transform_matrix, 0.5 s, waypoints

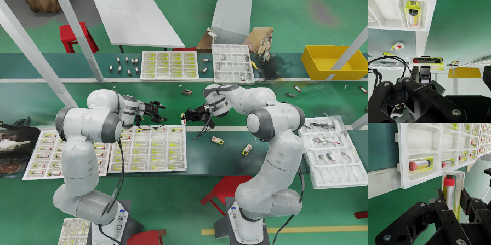R 540 -45 109, -3 81 -58, -2 58 81, 26. L 568 69 130, 8 -87 -50, 100 10 -1, 88. Camera -164 -5 1203, 53 -3 -85, -2 -100 2
right matrix: -0.999 -0.018 -0.033 0.540 -0.037 0.579 0.814 -0.045 0.004 0.815 -0.580 0.109; gripper: 0.026
left matrix: -0.053 0.995 0.080 0.568 0.492 0.096 -0.865 0.069 -0.869 -0.007 -0.495 0.130; gripper: 0.088

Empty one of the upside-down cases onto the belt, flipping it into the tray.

right matrix: -1.000 0.004 0.004 0.583 0.006 0.420 0.908 -0.016 0.002 0.908 -0.420 0.117; gripper: 0.000
left matrix: 0.001 1.000 -0.005 0.581 0.252 -0.005 -0.968 0.038 -0.968 -0.001 -0.252 0.118
